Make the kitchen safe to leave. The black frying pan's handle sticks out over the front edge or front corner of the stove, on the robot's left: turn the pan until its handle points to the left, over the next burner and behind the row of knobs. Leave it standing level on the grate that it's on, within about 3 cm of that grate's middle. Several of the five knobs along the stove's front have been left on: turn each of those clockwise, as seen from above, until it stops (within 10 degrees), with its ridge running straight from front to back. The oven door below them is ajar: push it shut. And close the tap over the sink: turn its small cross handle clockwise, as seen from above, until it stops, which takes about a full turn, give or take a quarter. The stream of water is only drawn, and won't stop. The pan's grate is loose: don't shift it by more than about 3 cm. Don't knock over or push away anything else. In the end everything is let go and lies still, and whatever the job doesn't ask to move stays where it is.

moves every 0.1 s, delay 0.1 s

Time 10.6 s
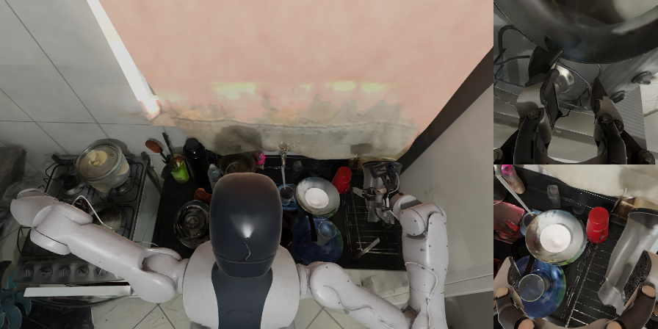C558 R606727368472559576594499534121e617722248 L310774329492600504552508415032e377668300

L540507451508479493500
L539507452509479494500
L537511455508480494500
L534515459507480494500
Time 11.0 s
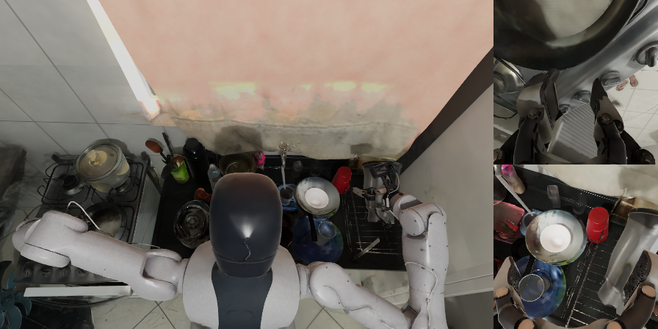C558 R606727368472559576594499534121e617722248 L324777314497599515572513432032e382659291

L531521464507481494500
L528524466507483494500
L528526467507483494500
L529527468506482494500
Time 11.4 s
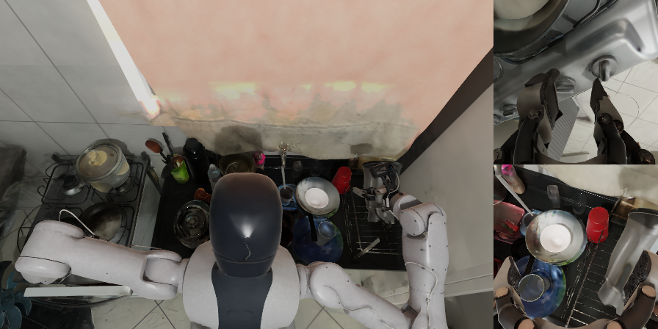C558 R606727368472559576594499534121e617722248 L337786299498596526589513457032e383657284

L519516480503489496500
L509507492501497497500
hold
hold
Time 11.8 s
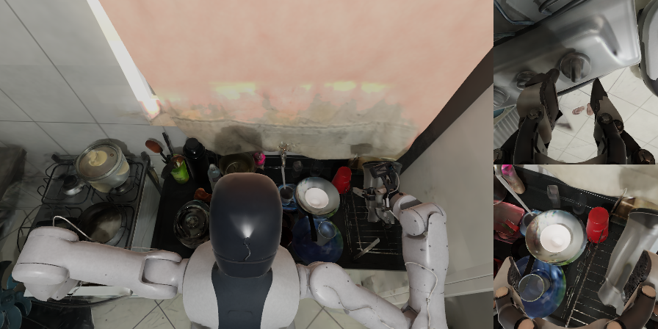C558 R606727368472559576594499534121e617722248 L342789295499596529593511466032e381659282

hold
hold
L500505500500499500500
L498509501500498499500
L498513503
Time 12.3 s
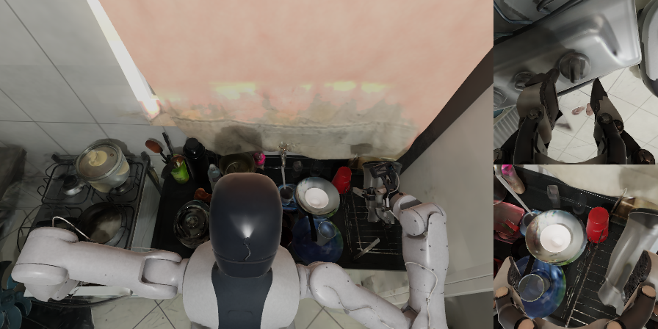C558 R606727368472559576594499534121e617722248 L342791294500596529594510467032e380660282

L499514504
L500511505
L500508504
L499504503
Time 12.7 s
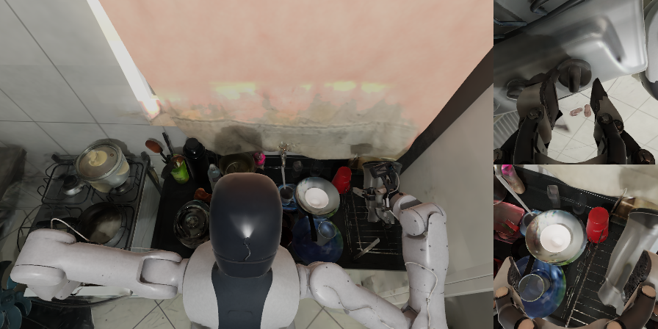C558 R606727368472559576594499534121e617722248 L342796295500596529594510467032e377663282

L500502502
L499500502
hold
hold
L500500501500500500476
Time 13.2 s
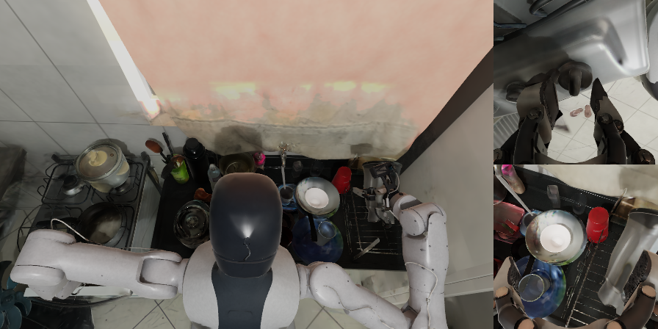C558 R606727368472559576594499534121e617722248 L342796296500596529594510467032e377663282

L500500501500500500476
L500500501500500500486
hold
hold
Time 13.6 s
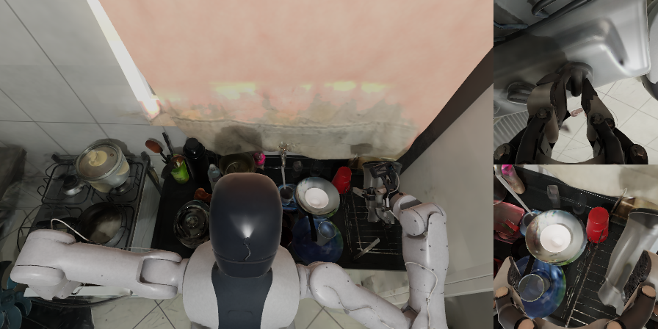C558 R606727368472559576594499534121e617722248 L341796296500596529594510467011e377663282

hold
L501501500500512504500
L501501500500525508500
L501500500500539511500
L501500500500547513500
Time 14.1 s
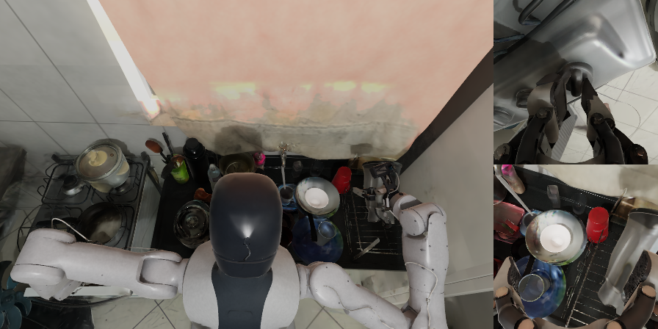C558 R606727368472559576594499534121e617722248 L341796296499596529576519438011e377663283

L501500500500550514500
L501500500499550515500
L501500499499550515500
L501500499499550515500
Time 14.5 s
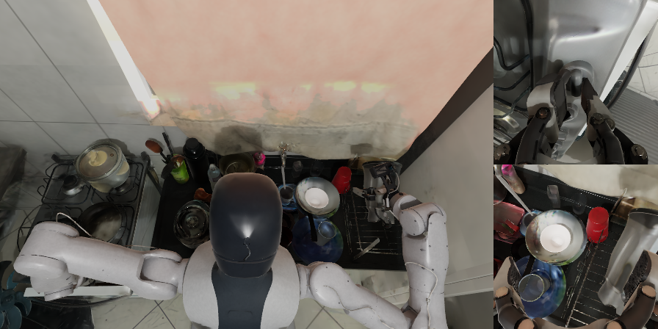C558 R606727368472559576594499534121e617722248 L341796296500596529509529405011e377664288

L501500499499549514500
L501500499499549514500e501503513
L500500499500548514500
L500500499500546514500
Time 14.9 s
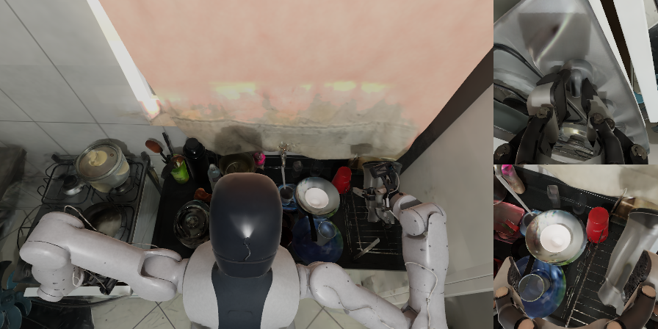C558 R606727368472559576594499534121e617722248 L341796296500596528445523420011e377665292

L500500499500547514500
L500500499500548515500
L500500499500543513500
L500500499500537511500
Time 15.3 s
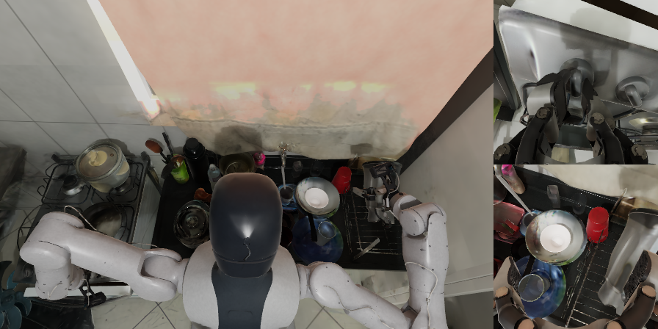C558 R606727368472559576594499534121e617722248 L342796296499596528402504481011e377666296

L500500499500523507500e505524562
L500501497498513504500
L500501497497506502500
L500501498498503501505e502507512
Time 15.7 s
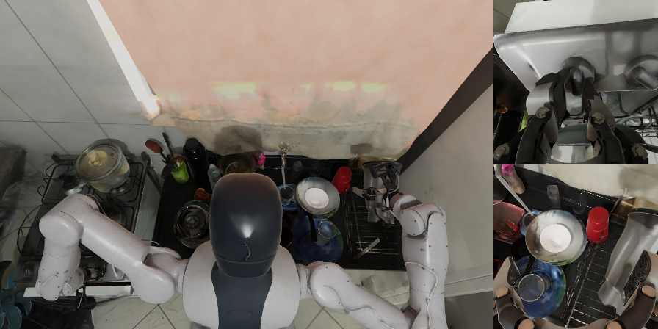C558 R606727368472559576594499534121e617722248 L342796296498596529400497503013e378672309

L500501498e501504506
L500501498
L500501498
L500501498
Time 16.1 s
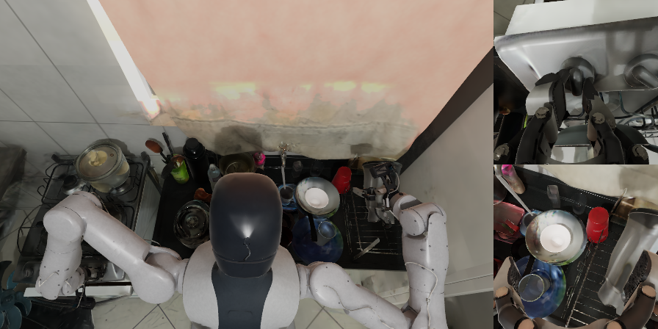C558 R606727368472559576594499534121e617722248 L342796296498596528400497504013e379673312

L500501498
L500501498
L500491495499500500519
L500481492499500500519
L480482491500487497514e504517522
L461491491500473495500e492519507
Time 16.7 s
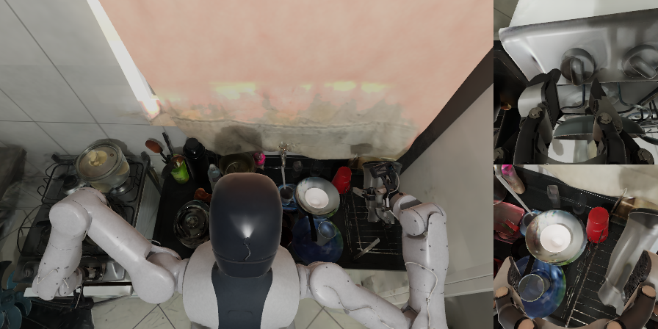C558 R606727368472559576594499534121e617722248 L340791295499595530400501496031e379676315

L442495493501463494500
L436495495503457492500
L431497495503455492500
L432499495503455492500
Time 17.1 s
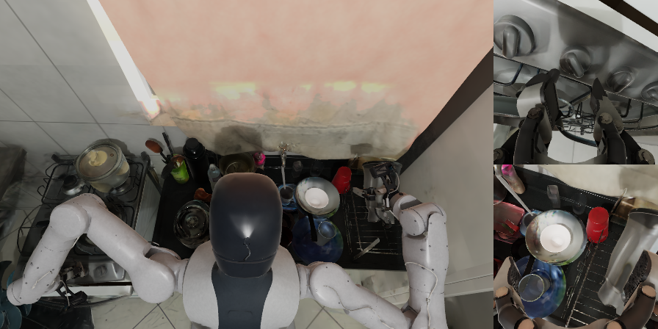C558 R606727368472559576594499534121e617722248 L319789293492595530414509449031e374682314

L427501502507446489500e473500438
L418503506510437486500e469515435
L426505510512438484500e470525440
L438506516515441482500e473535448
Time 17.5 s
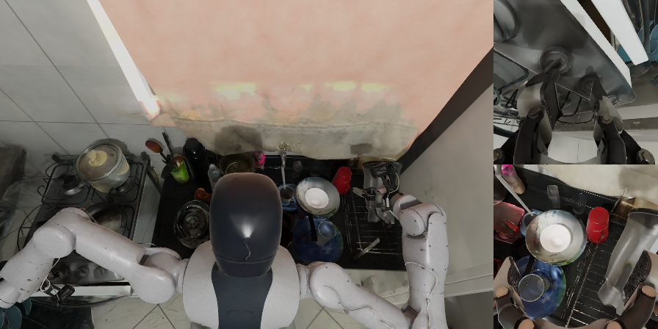C558 R606727368472559576594499534121e617722248 L293790287478595521451508413031e367684299

L464512523515458484500e480534463
L486516526512478489500e487527479
L497513515505496497500
L500509504
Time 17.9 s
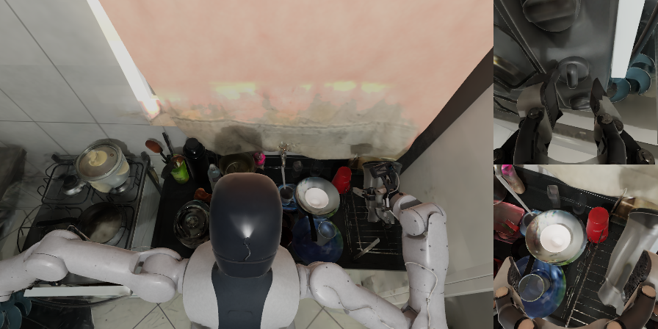C558 R606727368472559576594499534121e617722248 L284795293482595527487525404031e362692289

L499504501
hold
hold
hold
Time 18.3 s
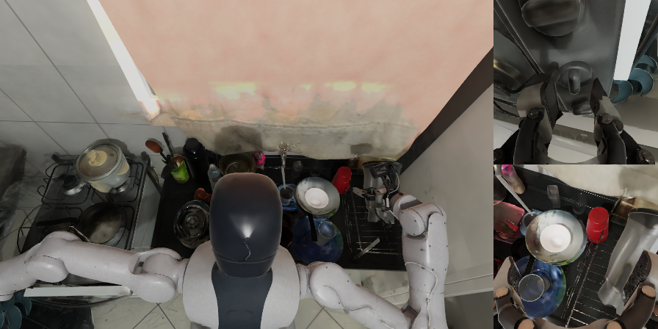C558 R606727368472559576594499534121e617722248 L284796294482595527487525404031e362693289

hold
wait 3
L500500500500500500477
L500500500500500500477
L500500500500500500485
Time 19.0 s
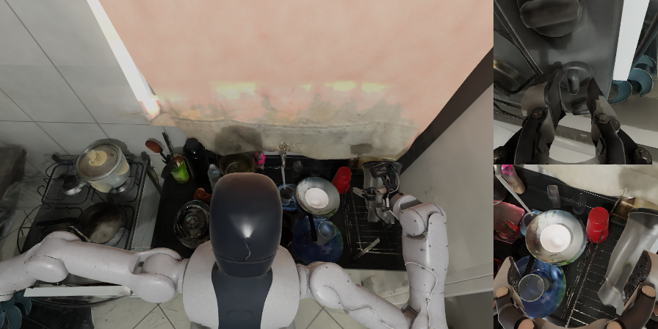C558 R606727368472559576594499534121e617722248 L284796294483595527487525404011e362693289

L500501497
L500501497
L500501498
L500501498498511503500
L500501498496522507500
L500501497493534510500
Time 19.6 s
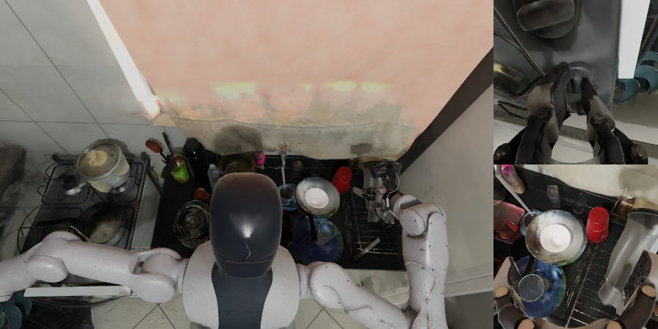C558 R606727368472559576594499534121e617722248 L284796294482594528470522407011e362694290

L500500497491541512500
L500500497491540512500
L500500497492537511500
L500500497493534510500
